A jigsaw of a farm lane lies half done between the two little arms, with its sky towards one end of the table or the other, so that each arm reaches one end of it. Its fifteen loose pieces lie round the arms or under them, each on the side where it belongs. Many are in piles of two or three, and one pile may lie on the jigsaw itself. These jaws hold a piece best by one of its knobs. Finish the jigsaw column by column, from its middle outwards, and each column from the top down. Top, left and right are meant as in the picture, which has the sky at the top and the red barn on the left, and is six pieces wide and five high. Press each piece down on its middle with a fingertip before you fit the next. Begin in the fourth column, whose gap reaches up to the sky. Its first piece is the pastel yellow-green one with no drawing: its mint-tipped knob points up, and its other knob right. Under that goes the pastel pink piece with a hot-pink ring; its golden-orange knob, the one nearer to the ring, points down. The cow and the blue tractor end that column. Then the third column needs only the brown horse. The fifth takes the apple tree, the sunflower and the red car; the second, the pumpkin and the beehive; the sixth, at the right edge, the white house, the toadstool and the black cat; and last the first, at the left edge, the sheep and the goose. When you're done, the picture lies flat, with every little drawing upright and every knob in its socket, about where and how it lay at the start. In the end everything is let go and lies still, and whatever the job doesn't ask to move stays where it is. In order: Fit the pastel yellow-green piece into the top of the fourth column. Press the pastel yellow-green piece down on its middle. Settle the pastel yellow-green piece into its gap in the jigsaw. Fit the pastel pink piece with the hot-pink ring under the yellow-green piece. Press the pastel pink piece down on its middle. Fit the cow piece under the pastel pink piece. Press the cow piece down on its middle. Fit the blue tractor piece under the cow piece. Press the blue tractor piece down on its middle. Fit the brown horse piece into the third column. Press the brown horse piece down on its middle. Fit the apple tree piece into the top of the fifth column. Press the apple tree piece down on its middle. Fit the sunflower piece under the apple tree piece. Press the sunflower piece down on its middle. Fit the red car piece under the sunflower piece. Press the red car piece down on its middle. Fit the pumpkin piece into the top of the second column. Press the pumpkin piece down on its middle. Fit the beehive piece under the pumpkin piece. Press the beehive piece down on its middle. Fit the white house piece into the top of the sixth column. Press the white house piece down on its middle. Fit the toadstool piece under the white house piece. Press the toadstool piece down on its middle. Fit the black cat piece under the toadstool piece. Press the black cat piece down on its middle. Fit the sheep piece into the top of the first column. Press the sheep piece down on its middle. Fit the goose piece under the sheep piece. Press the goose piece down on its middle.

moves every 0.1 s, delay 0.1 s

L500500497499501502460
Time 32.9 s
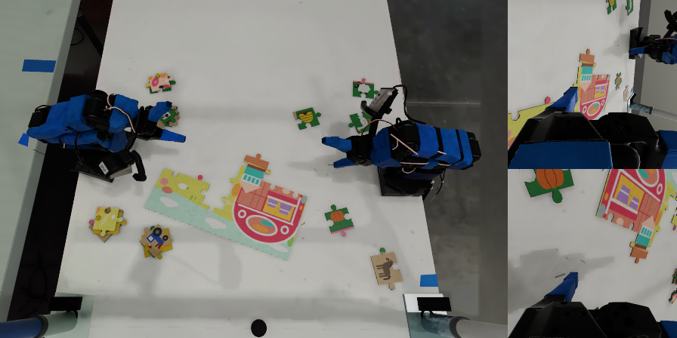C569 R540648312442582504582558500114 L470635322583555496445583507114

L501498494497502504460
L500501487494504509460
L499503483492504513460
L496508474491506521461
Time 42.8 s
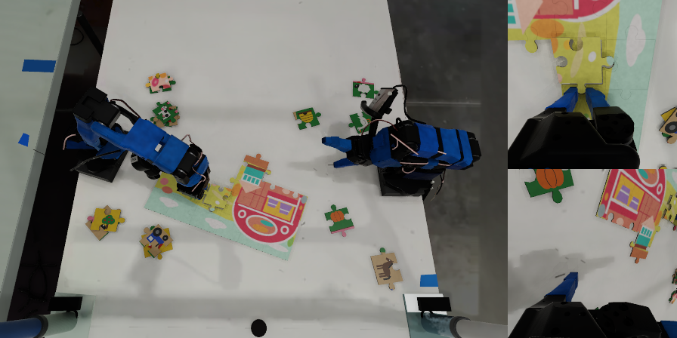C569 R540648312442582504582558500114 L474660298501600500537500593008

L498500499
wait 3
L499500499500500500514
L499500500500500500509
L499500500500501500506
hold
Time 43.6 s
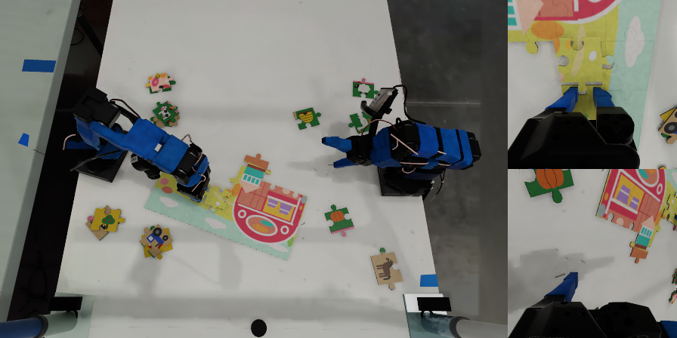C569 R540648312442582504582558500114 L474659297502600500537500593016

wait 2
L501498502500497501500
L504495505500495500500
L507491500499493498500
L510487495498491496500
L518491492496483492500
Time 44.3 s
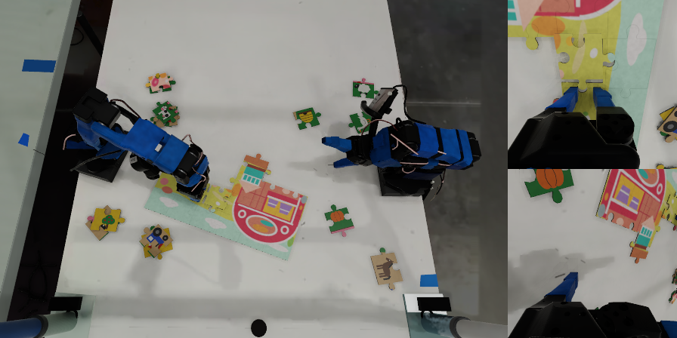C569 R540648312442582504582558500114 L474659298500600501532499595016

L525494489493477488500
L525495489493477488500
L523494490492479489500
L518496493494485492500
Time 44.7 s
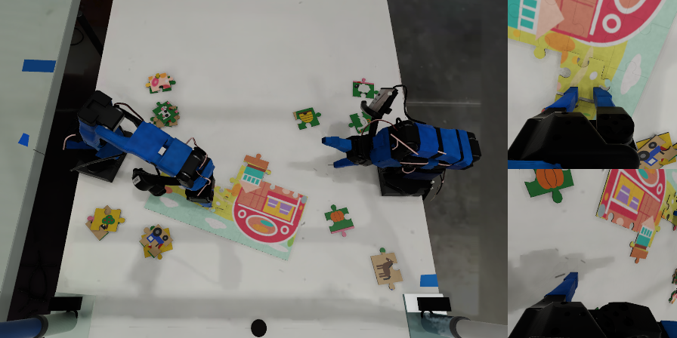C569 R540648312442582504582558500114 L481659294511599495501505600016

L513500496496491494500
L506503499497495496500
L501504501498497497500
L497506503
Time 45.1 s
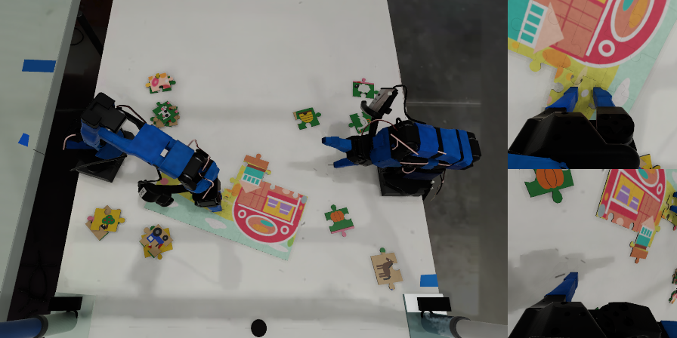C569 R540648312442582504582558500114 L484659292520598490495511599016

L496506504
L496505504
L497505503
L502493501501499502500
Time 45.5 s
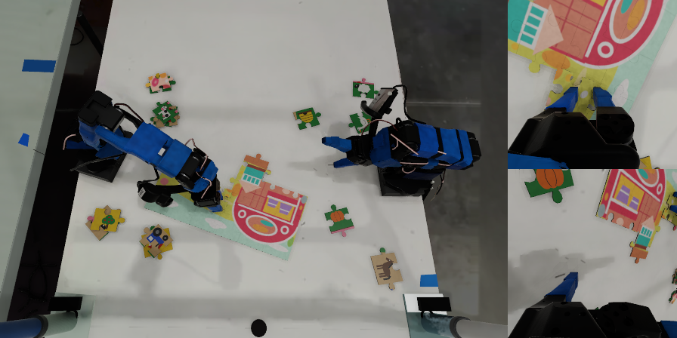C569 R540648312442582504582558500114 L485659292522597489495512599016

L507482499501499503500
L507485499
L508489499498498496500
L505493500498498497500
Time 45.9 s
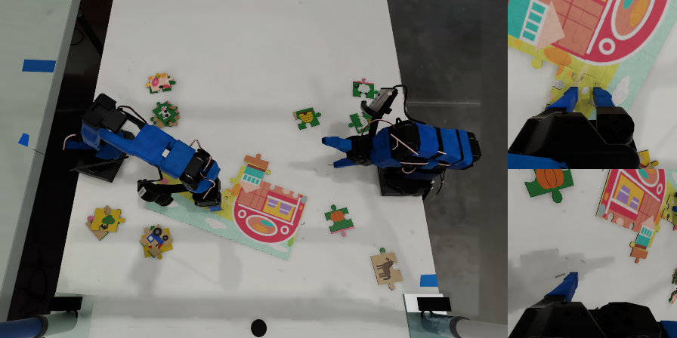C569 R540648312442582504582558500114 L484658292515599493495508600016

L506492500498498497500
L506492500498498497500
L506492500498499497500
L504495500
L503495500
L502497501
hold
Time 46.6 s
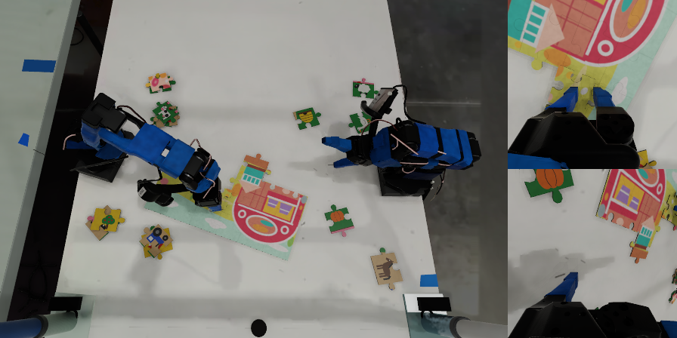C569 R540648312442582504582558500114 L484657292516598492495509599016

hold
hold
L500494499499498500517
L499489497499496501517
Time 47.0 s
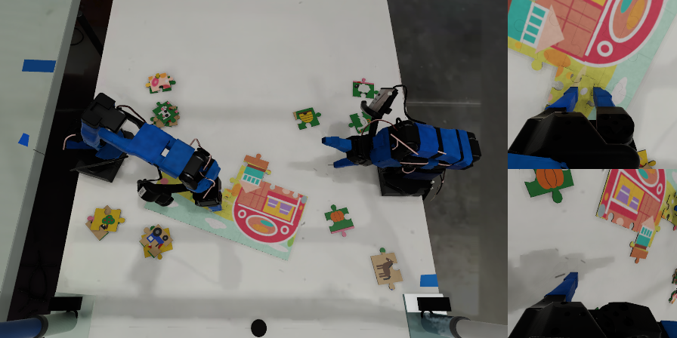C569 R540648312442582504582558500114 L484656292516598492493509599021

L498493497498486503511
L498499498498477505500
L498501497498468508500
L498502497498461509500
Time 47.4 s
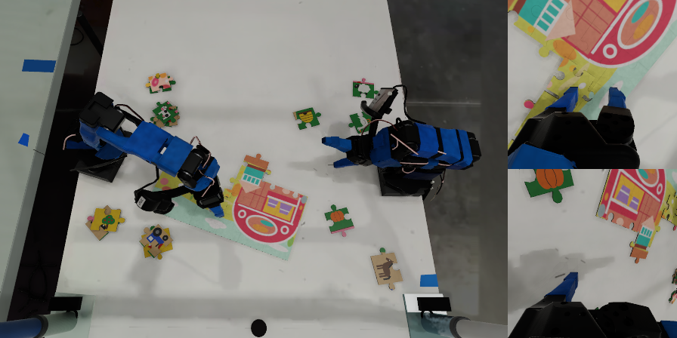C569 R540648312442582504582558500114 L484653292513599493459511591032

L498502496499460509500
L499502496500460508500
L499503496501465507500
L499505497502470506500
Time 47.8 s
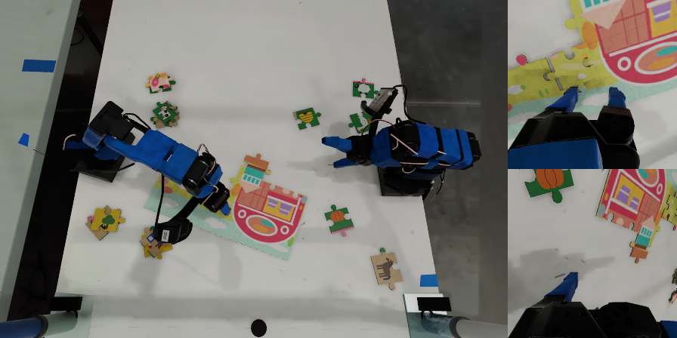C569 R540648312442582504582558500114 L484653291504600497414505552032

L498510498502479504500
L496514499501486503500
L495514500501494502500
L495513500
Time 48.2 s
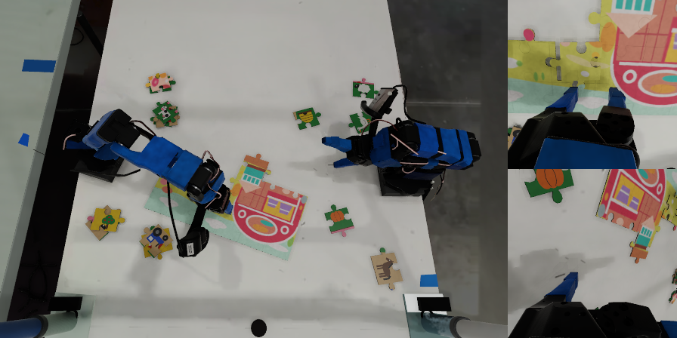C569 R540648312442582504582558500114 L483656291501600499405501530032

L496509500
L497505499
L498502499
L499502499
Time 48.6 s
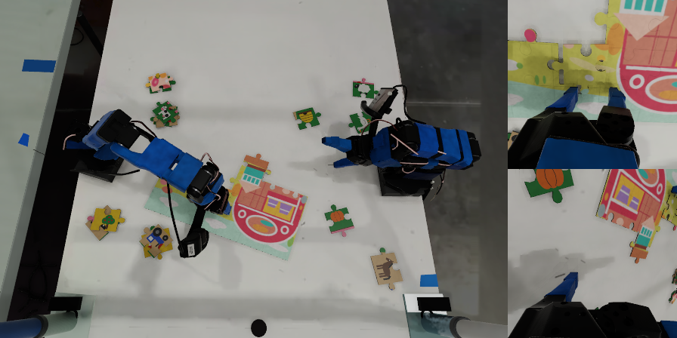C569 R540648312442582504582558500114 L483658291500600499405500530032

L499502499
L498502499
L499501499
hold
hold
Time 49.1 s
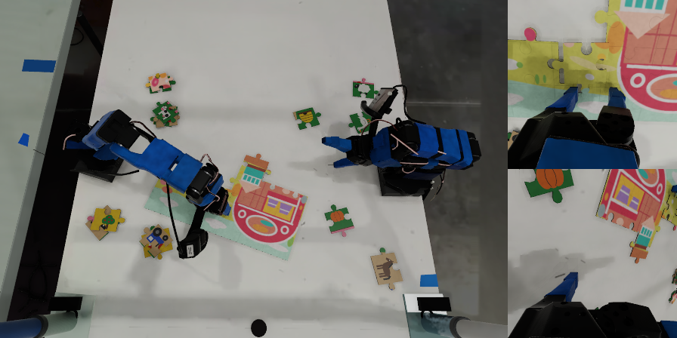C569 R540648312442582504582558500114 L482658291500600499405500530032

hold
L499503500500500501495
L499506499500500501495
L498507500500500500489
L497507500500500500489
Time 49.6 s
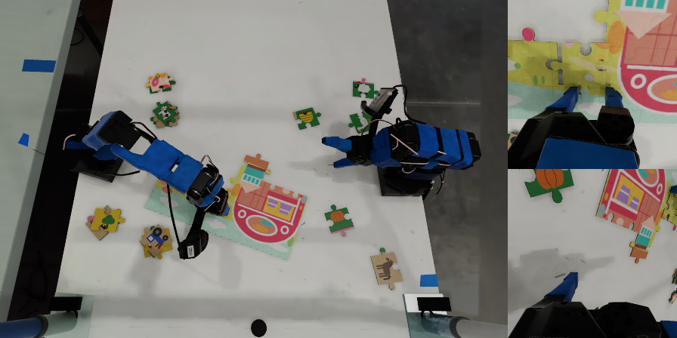C569 R540648312442582504582558500114 L483659290501600499405502531026

L497504501501500501489
L497502501501500502489
L497502501501500502491
L497502501501500502492
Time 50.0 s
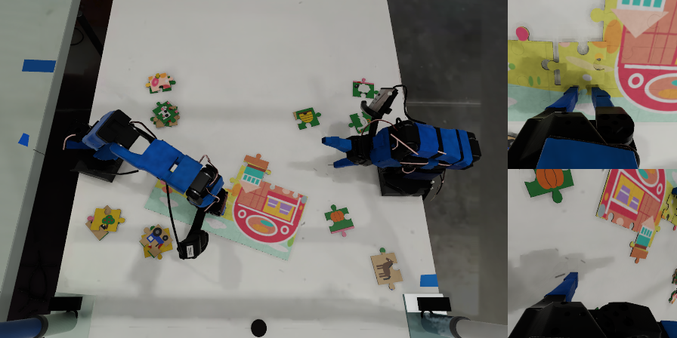C569 R540648312442582504582558500114 L483660290503600498405503531012

L498501501501500501494
L498501501501500501495
L498502501501500502495
L498501501501500501495
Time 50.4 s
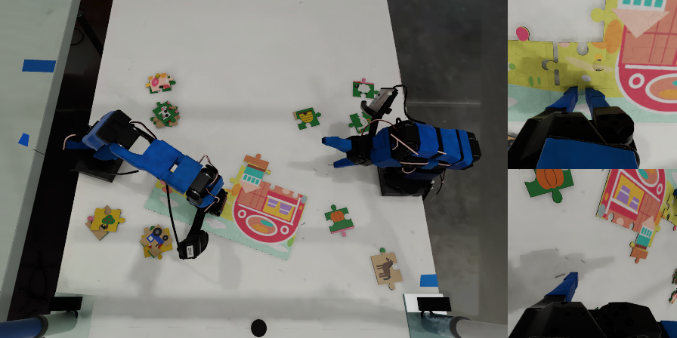C569 R540648312442582504582558500114 L483660290502600498405503531008

L499501501500500501505
hold
hold
hold
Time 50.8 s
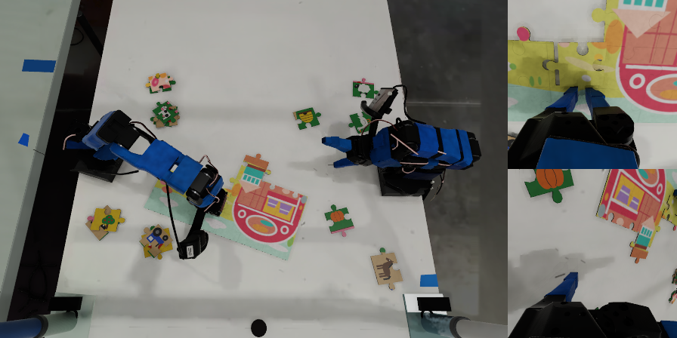C569 R540648312442582504582558500114 L483660290502600498405503531008

hold
L501495500500500500509
L502489499
L503487498
L503486497
L503494498499500499500
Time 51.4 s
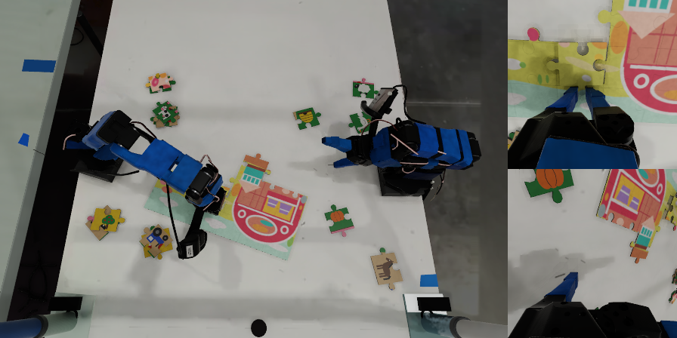C569 R540648312442582504582558500114 L481658291497600501405497531008

L503501498
L503501498498500497500
L503499498
L504496498
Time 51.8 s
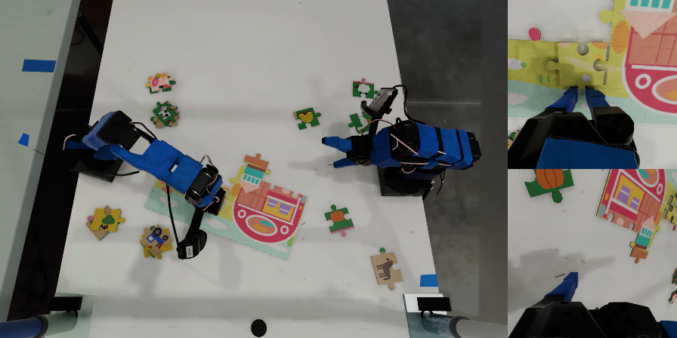C569 R540648312442582504582558500114 L481659291497600501405497531008

L504496497
L504496498
L504496498
L503497498
L502498499
L502498499
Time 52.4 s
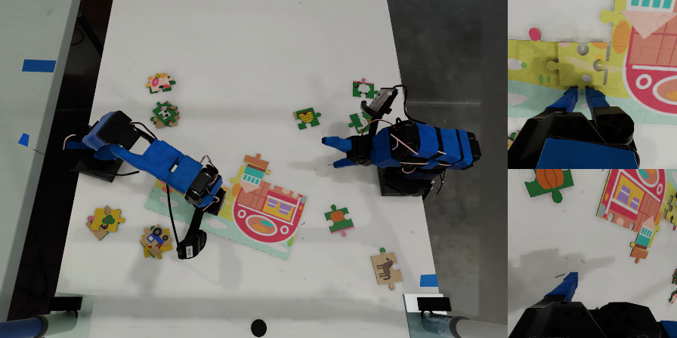C569 R540648312442582504582558500114 L481659291497600501405497531008

hold
hold
hold
hold
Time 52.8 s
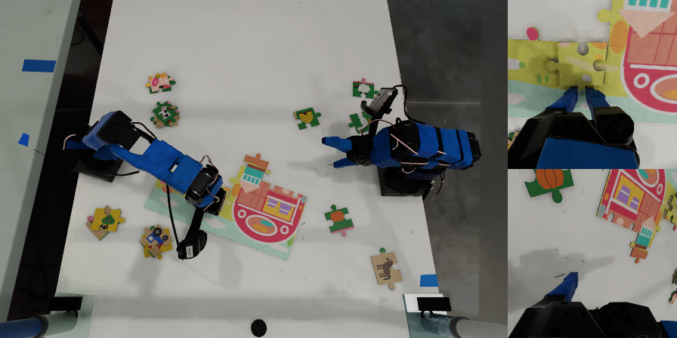C569 R540648312442582504582558500114 L481659291498600500405498531008

L500502500500501500500
L499503500
L499505501
L499505501500501501500
L498504500
L498503501
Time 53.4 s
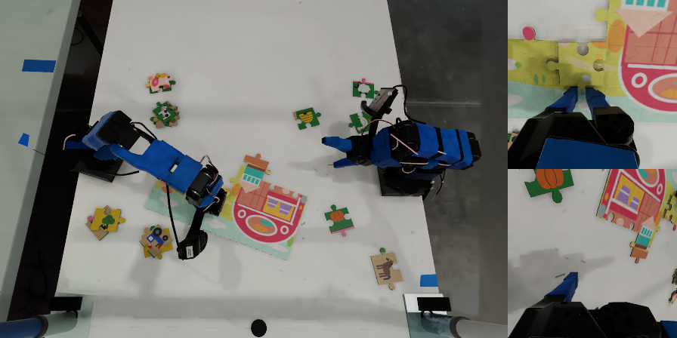C569 R540648312442582504582558500114 L482659290500600499405500531008

L499503501
L499502501
hold
L499502500
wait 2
L500501501500499500500
L500502501500498500500
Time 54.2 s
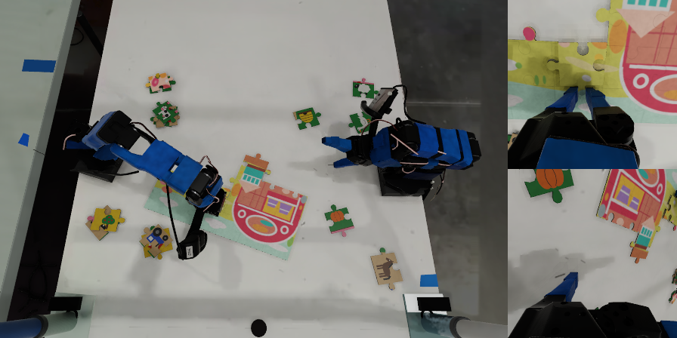C569 R540648312442582504582558500114 L482660290499600500405499531008

hold
hold
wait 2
L499496501
L499492501
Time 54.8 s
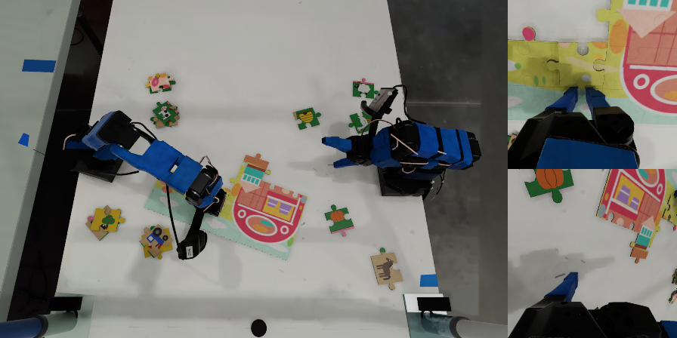C569 R540648312442582504582558500114 L482660290499600500405499531008

L500497500500501500500
L502502499
L501503499
L500503500
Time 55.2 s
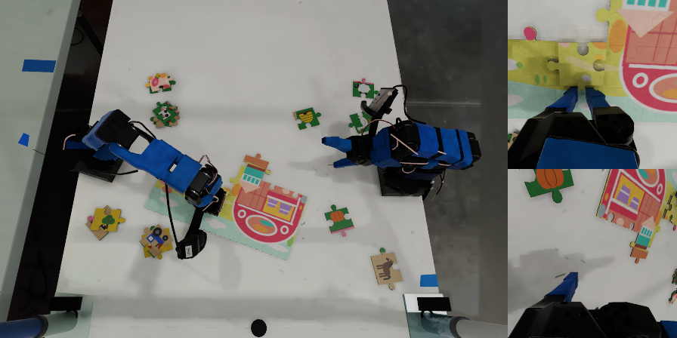C569 R540648312442582504582558500114 L482659290500600500405500531008

hold
hold
hold
L500500500500501501514
L500500500500501500509
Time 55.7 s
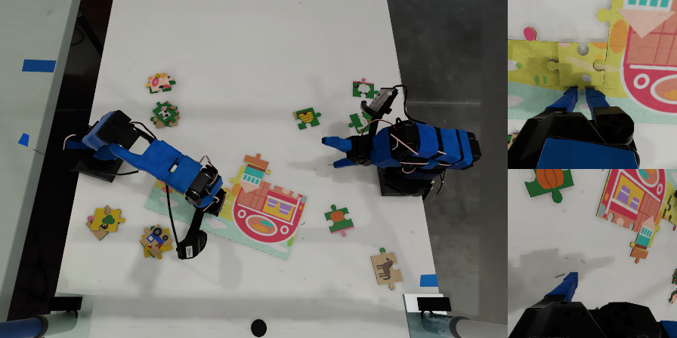C569 R540648312442582504582558500114 L482660290499600500405500531010

L500500500500500500505
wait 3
L498497500
L497495500
L502494506499496498500
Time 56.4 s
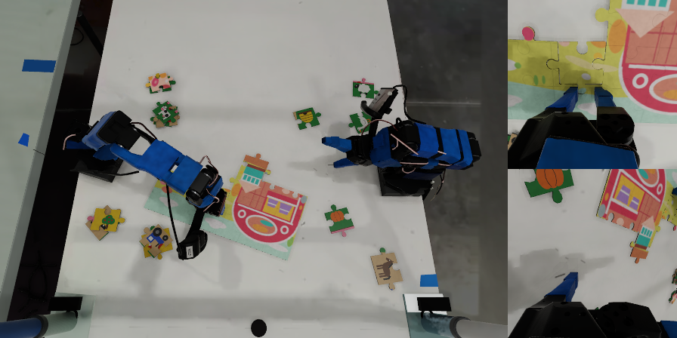C569 R540648312442582504582558500114 L482659290500600500405500531017

L508492510498493496500
L513495516497490494500
L516497520496489491500
L510502515497492493500
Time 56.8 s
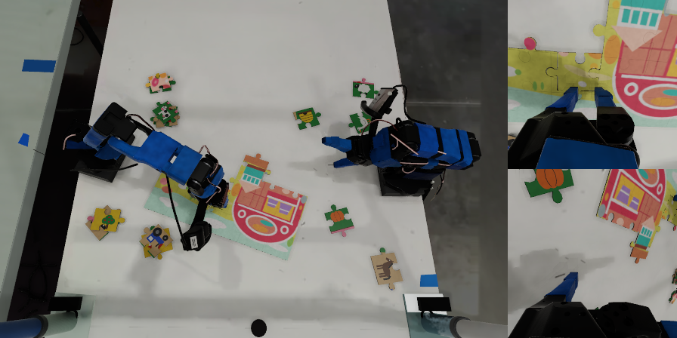C569 R540648312442582504582558500114 L486657295508600496403508522017

L506505509498495496500
L500508505499497498500
L496508505
L495506504
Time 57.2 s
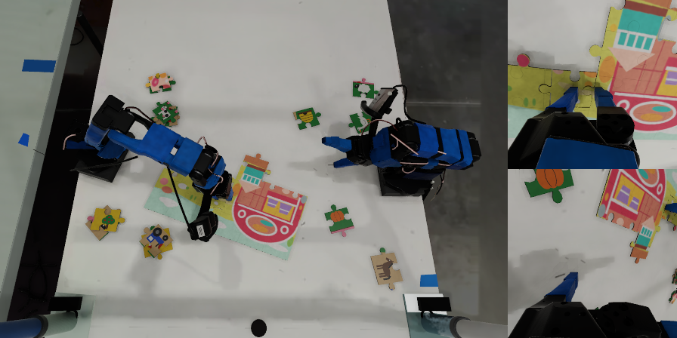C569 R540648312442582504582558500114 L487659297513599494403514519017

L495506504
L496505503
L497505503
L502493501
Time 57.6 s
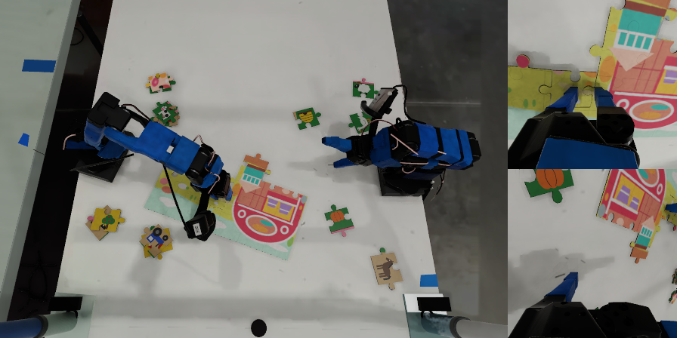C569 R540648312442582504582558500114 L487659297515599493403516518017

L507481499
L507485499
L505495500
L500502502
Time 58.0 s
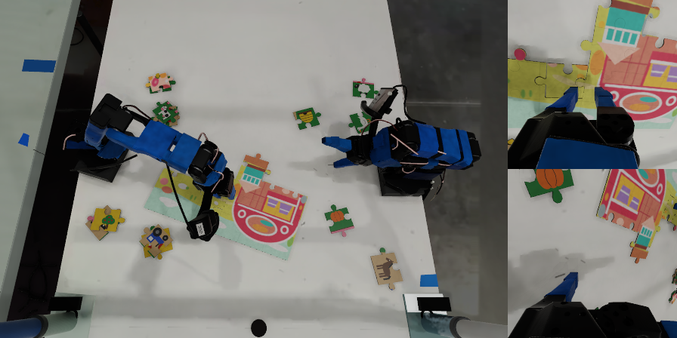C569 R540648312442582504582558500114 L488655296514599493403515519017

L499501502
L499500502
L499501502
hold
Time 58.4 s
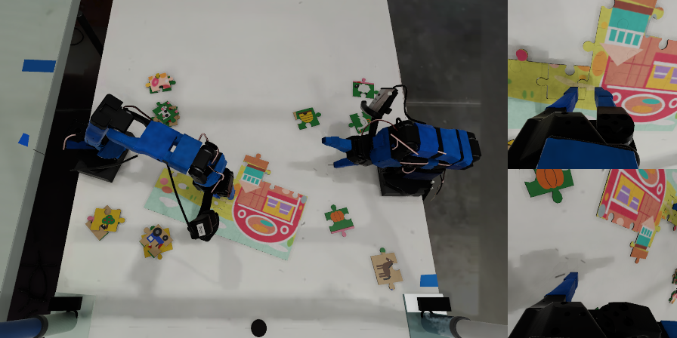C569 R540648312442582504582558500114 L488655297513599494403514518017

hold
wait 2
L498496501
L496491502
L490493501500502501500
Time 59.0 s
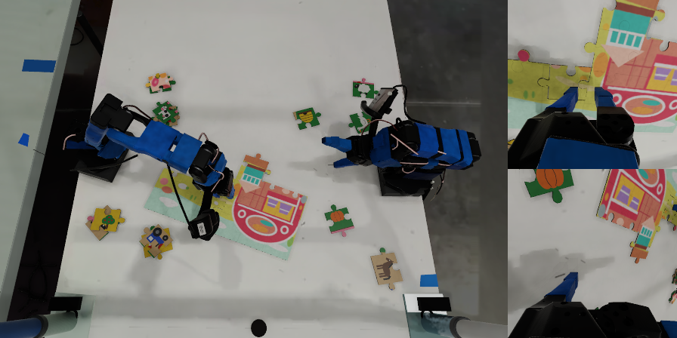C569 R540648312442582504582558500114 L487654297513599494402514517017

L485497501501504501500
L480499504501503502500
L478499506
L479500506500501501500
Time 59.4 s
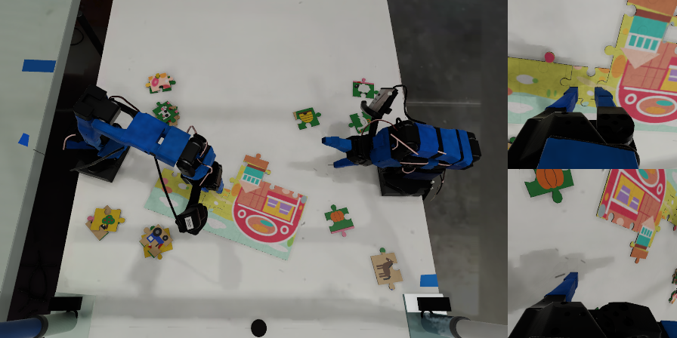C569 R540648312442582504582558500114 L480653300510599495402510518017

L482501506
L489500503500502500500
L492500501
L496500500
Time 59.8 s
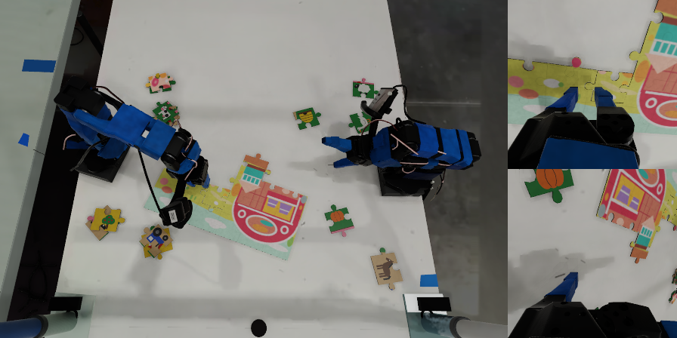C569 R540648312442582504582558500114 L475653303508600496402508518017

hold
L501499498
L501499498
L501499498
L501499498
hold
